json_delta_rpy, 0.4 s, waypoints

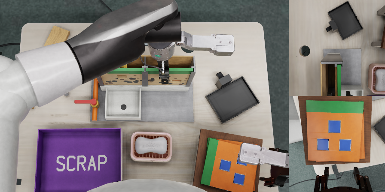R 193 -316 154, 5 21 -98, 97 -23 0, 55. L 448 -58 196, 0 -11 -99, -100 0 0, 33. Camera 145 -1 1092, 25 0 -97, -1 -100 0

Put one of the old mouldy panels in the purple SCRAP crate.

{"right": {"position": {"x": -6.8, "y": 0.4, "z": -1.9}, "rotation": {"roll": 0.1, "pitch": 0.4, "yaw": -1.1}, "grip": 0.81}, "left": {"position": {"x": -0.4, "y": -2.0, "z": -7.8}, "rotation": {"roll": 0.2, "pitch": 0.0, "yaw": -0.2}, "grip": 0.49}}
